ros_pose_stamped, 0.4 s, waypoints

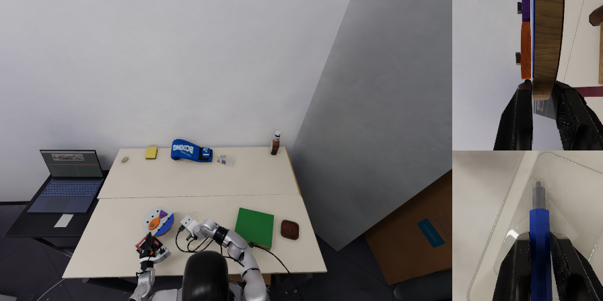R 304 110 40, 30 38 -88, 78 -63 -1, 16. L 265 288 126, 99 14 -2, -2 -1 -100, 16. Camera -62 -44 1023, 69 -2 -73, -3 -100 0
right_pose: {position: {x: 0.3037, y: 0.1104, z: 0.0403}, orientation: {x: -0.875, y: -0.416, z: -0.222, w: 0.109}}
right_gripper: {position: 0.0158}
left_pose: {position: {x: 0.2646, y: 0.2883, z: 0.1255}, orientation: {x: -0.541, y: 0.467, z: -0.460, w: 0.527}}
left_gripper: {position: 0.0160}

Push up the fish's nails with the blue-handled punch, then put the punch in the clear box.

right_pose: {position: {x: 0.3116, y: 0.1062, z: 0.0303}, orientation: {x: -0.877, y: -0.413, z: -0.223, w: 0.104}}
right_gripper: {position: 0.0000}
left_pose: {position: {x: 0.2640, y: 0.2879, z: 0.1250}, orientation: {x: -0.540, y: 0.467, z: -0.460, w: 0.528}}
left_gripper: {position: 0.0000}
